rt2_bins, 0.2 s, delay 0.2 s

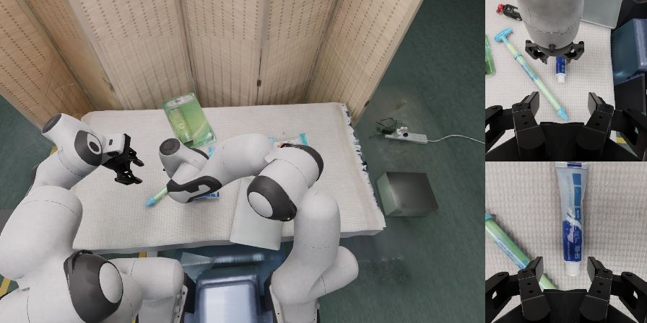R 397 189 106, 3 1 -100, -100 -9 -3, 55. L 361 317 305, 3 -42 -91, -100 -7 0, 60. Camera -115 -22 1198, 50 -3 -86, -2 -100 2

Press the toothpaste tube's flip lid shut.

0 127 128 128 128 129 128 89 128 128 128 128 128 128 76
